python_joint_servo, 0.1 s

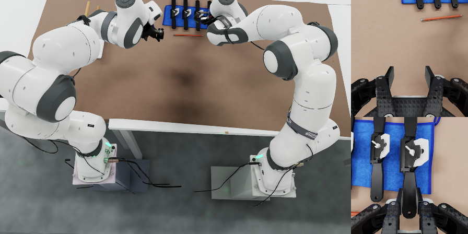R joints 26 28 -1 -106 -18 157 38, 668 -104 42, 41 6 -91, 6 -100 -4, 24. L joints -11 -17 -24 -143 -11 148 -15, 462 174 157, 31 -16 -94, -13 -98 12, 57. Camera -299 25 1114, 37 2 -93, 7 -100 1
right.servo_j([0.452, 0.491, -0.024, -1.845, -0.316, 2.747, 0.669])
right.gripper.move(0.024)
left.servo_j([-0.189, -0.294, -0.423, -2.495, -0.190, 2.581, -0.261])
left.gripper.move(0.057)

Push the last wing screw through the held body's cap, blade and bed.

right.servo_j([0.493, 0.560, -0.073, -1.793, -0.377, 2.762, 0.702])
right.gripper.move(0.000)
